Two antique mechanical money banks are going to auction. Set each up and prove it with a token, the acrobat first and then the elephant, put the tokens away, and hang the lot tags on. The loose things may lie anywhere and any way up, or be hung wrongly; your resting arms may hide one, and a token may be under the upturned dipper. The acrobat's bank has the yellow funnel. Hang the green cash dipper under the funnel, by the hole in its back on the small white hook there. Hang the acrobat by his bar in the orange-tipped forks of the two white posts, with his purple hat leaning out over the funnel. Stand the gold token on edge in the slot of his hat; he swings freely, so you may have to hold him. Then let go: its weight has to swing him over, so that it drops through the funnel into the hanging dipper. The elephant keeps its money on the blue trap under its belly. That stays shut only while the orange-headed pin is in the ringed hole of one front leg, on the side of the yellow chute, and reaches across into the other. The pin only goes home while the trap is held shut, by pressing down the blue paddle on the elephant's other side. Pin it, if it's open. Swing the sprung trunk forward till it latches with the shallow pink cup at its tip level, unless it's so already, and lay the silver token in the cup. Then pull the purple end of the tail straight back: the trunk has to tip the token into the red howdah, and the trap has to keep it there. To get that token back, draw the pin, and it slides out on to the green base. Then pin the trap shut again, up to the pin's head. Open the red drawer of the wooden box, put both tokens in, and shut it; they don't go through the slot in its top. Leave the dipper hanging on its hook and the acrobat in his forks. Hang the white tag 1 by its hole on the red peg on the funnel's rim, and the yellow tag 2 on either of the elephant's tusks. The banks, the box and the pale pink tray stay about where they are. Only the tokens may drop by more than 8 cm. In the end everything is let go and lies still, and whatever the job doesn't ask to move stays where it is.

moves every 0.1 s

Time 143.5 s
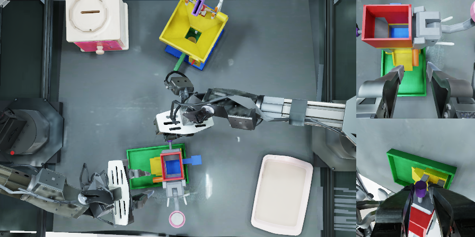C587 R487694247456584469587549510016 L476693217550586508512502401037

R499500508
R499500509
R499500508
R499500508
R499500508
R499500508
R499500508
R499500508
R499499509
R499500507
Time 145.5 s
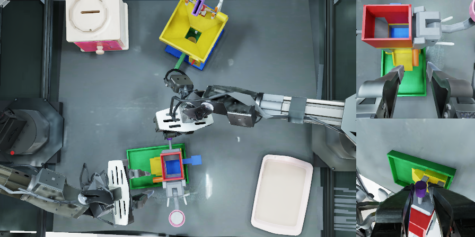C587 R487694248456584469587549510016 L476693217550586508512502401037

R500499502
hold
hold
hold
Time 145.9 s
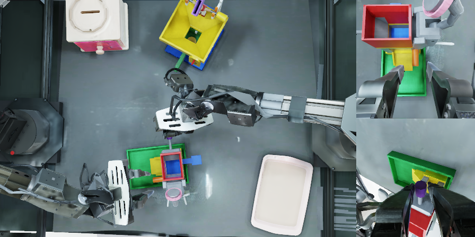C587 R487694249456584469587549510016 L476693217550586508512502401037

hold
hold
hold
hold
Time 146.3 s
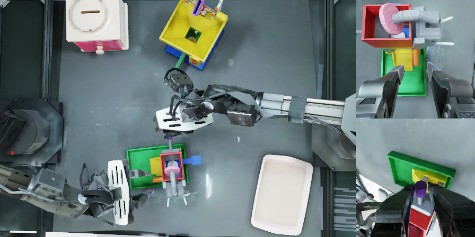C587 R487694249456584469587549510016 L476693217550586508512502401037

R500499500500500500520
R500500500500500500520
R500500500500500500516
R500500496
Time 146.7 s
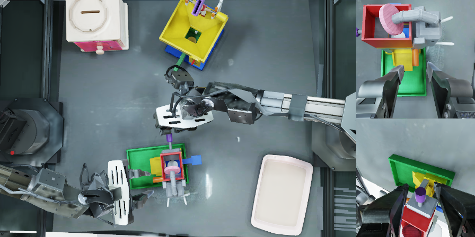C587 R487694251455584470587549508034 L476693217550586508512502401037

R501500493
R501500493
R502501492
R502501492
R502501492
R502501492
R502501492
R502501493
R502501493
R502500493
R502501494
R501501494
R501501494
R501500495
R501500495
R501501495
R501500495
R501501495
R501501495
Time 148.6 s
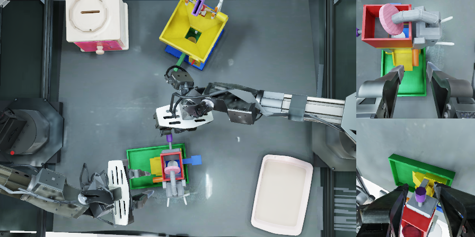C587 R487694250455584470587549509034 L476693217550586508512502401037

R501501496
R501501498
hold
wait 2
R508487504 L501502500
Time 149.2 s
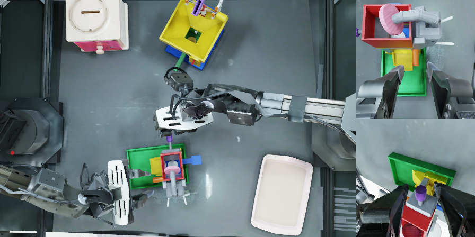C587 R487694250456584469587549509034 L476693217550586508512502401037

R515476509 L502505500500499498500
R512476510 L501505500
R518477508502499500466 L500503499
R527478503504498499466 L499502499
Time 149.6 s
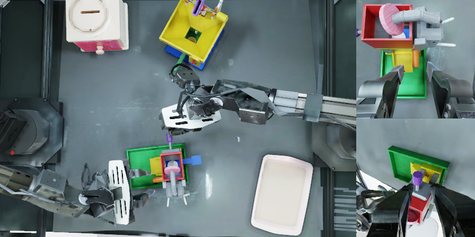C587 R492687250457585469587548512011 L476694218552585509513502401037

R525479501504498499480
R527484494505497499500 L499502499
R531489486507495498500
R533491480508493497500
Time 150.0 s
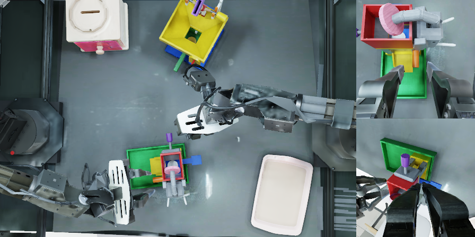C587 R502681247460588473587545518000 L476694218552585509513503401037

R523496472510491497500
R512501471511491496500
R506503472510491497500
R498503479508492498500
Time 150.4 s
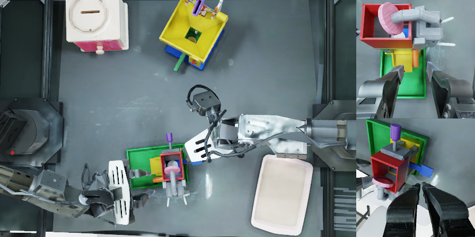C587 R507681238466592478587539531000 L476694217551585509513502401037

R491502487506495499500
R489504491505497499500
R490505492504497499500
R491504493503498499500
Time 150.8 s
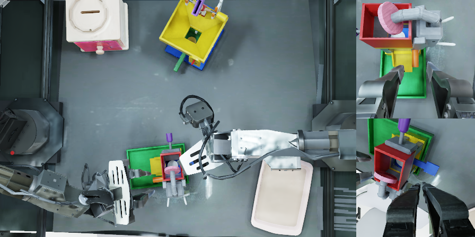C587 R505682233468593482585536538000 L476694217551585509513502401037

R492503494503498499500
R492503494503498499500
R492504494503498499500
R492504495
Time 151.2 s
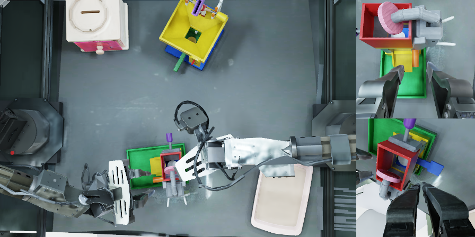C587 R503683231470594484585534541000 L476694217551585509513502401037

R494502497
R496501499
R497501500
R497502500
R497502500
R497502501
R497501501
R497502501
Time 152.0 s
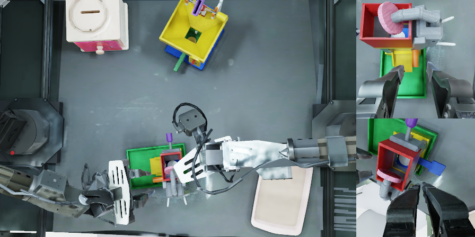C587 R503683230470594485585533541000 L476694217551585509513502401037

R496500501
R497500501
R498499500
hold
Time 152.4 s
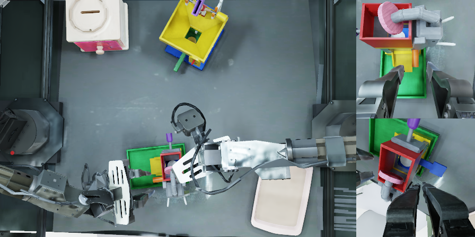C587 R502683230470594485585533541000 L476694217551585509513502401037

hold
L505508501
L508514502500501501500
L509514502
L510512504
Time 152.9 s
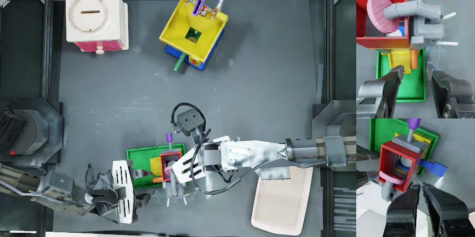C587 R502683230470594485585534541000 L477698217550586508512502401037

L510510504
L509508503
L508504503
L508503503
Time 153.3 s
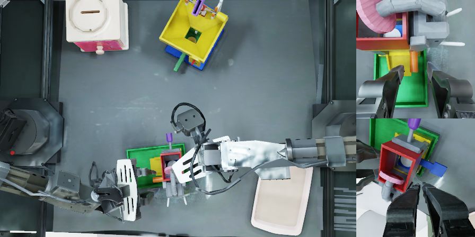C587 R502683230470594485585534541000 L478702217550586508511503401037

L509503503
L509503502
L510504503
L508502502
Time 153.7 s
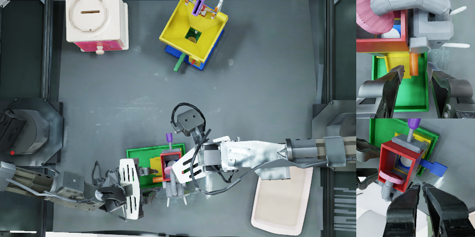C587 R502683230470594485585533541000 L480704217550586508511503401037

L507499502
L506497502
L505497503
L505497502
L505497502
L505497502
L505497502
L505497502
L504497502
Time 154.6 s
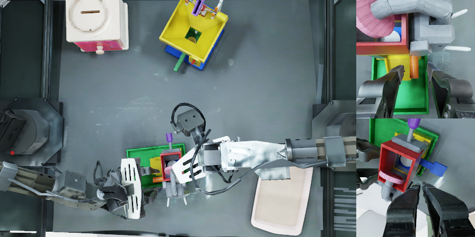C587 R502683230470594485585533541000 L481704218550586508511503401037

L503498502
L502499501
hold
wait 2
L501499500500500500463
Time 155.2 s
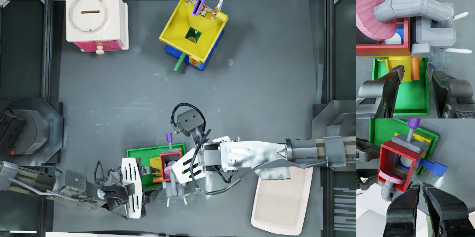C587 R502683230470594485585533541000 L481704218551586508512502401030

L501499500500500500463
L500499500500500500477
L500500500500500500488
L500500500500500500488
L500500500500500500488
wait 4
L493500499
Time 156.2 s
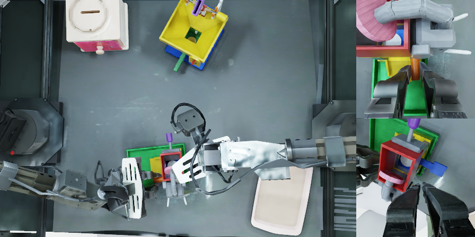C587 R502683230470594485585533541000 L482704218551586508512502401012

L487500498
L487500499
L485501499
L484501498
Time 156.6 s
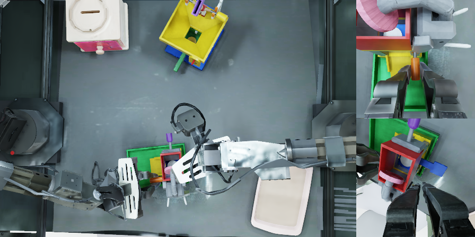C587 R502683230470594485585533541000 L479704218551586508513502401012

L483501498
L487501499
L488500498
L488501499
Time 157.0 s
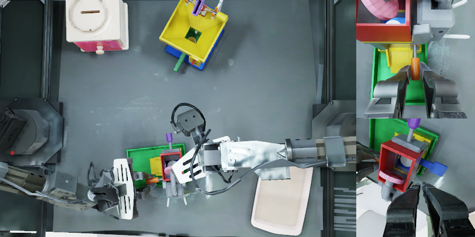C587 R502683230470594485585533541000 L476704217551586508513501401012

L487501498
L486501498
L487501499
L490501499
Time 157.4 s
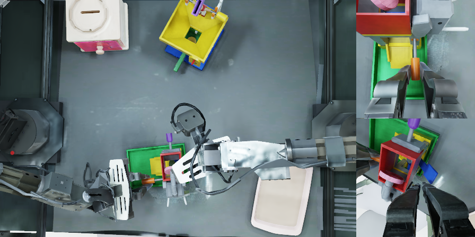C587 R502683230470594485585533541000 L474704217551585508513501401012

L493501500
L494501500
L494502500
L494501500
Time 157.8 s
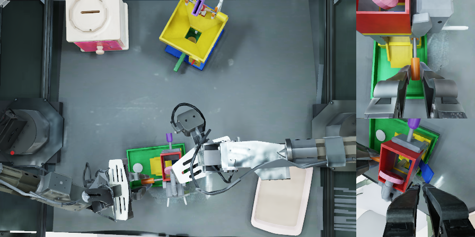C587 R502683230470594485585533541000 L473704217551585508513501401012

L494502500
L494502500
L495501499
L494502500
L494502500
L495501499
L495501499
L495501499
L494502500
L494502500
L495501499
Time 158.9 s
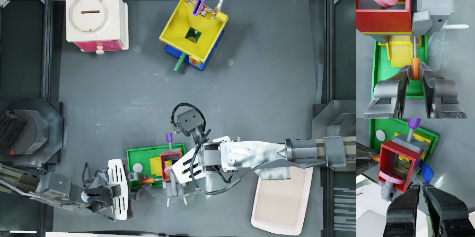C587 R502683230470594485585533541000 L473704217551586508512502401012

L496501500
L496501500
L496501499
L496501499
L496501499
L496501499
L496501499
L497501499
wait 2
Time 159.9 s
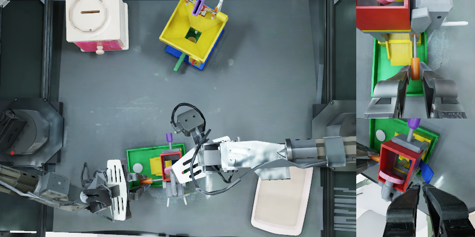C587 R502683230470594485585533541000 L472704217551586508512502401012

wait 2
R499510500
R497518501
R499524501
R504527501
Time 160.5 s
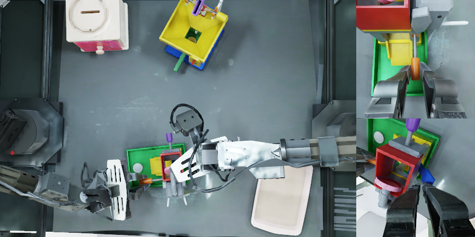C587 R501688230470594485585534541000 L472704217551586508512502401012

R510524501
R512519501
R512515501
R508508501
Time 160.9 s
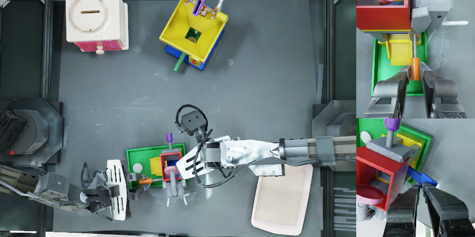C587 R504695230471594485585533541000 L472704217551586508512502401012

R506505501
R505505502
R505505501
R504505501
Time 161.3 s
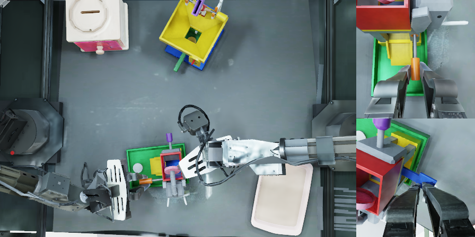C587 R506698230470594485585533541000 L472704217551586508512502401012

R504506501
R504507501
R504505501
R504503501
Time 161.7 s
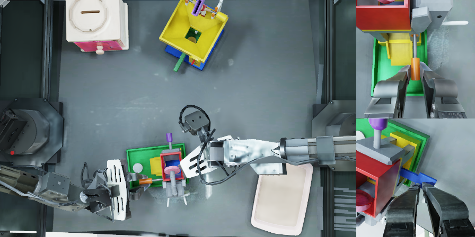C587 R506699230469594485585534541000 L472704217551586508512502401012

R504504501
R504503501
R504503501
R504503501
R504503501
R504503501
R504503501
R503502501
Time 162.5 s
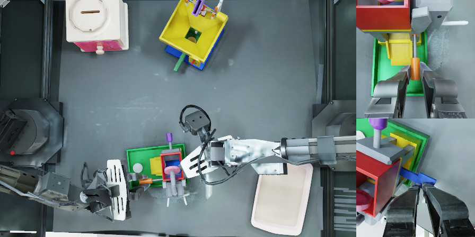C587 R506699230469594485584535541000 L472704217551586508512502401012

R503503501
R502502501
R502502501
R501502501
R502502501
R502502501
R502502501
R501502501
R501502501
R501502501
R502502501
R502502501 L503501501
R501502500 L506500501500502500490
R501502501 L508501503
R501502501 L508500502
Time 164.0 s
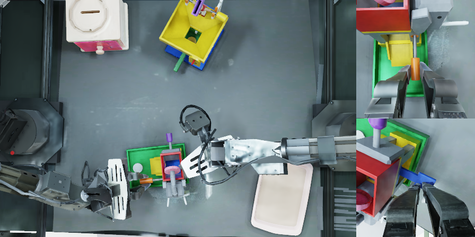C587 R506699230469594485584535541000 L472704217551586507510503401012

R501502501 L507500502
R501502501 L505500501
R501502501 L505500501
R501502501 L505500501
R502502501 L505500501
R501502501 L505500501
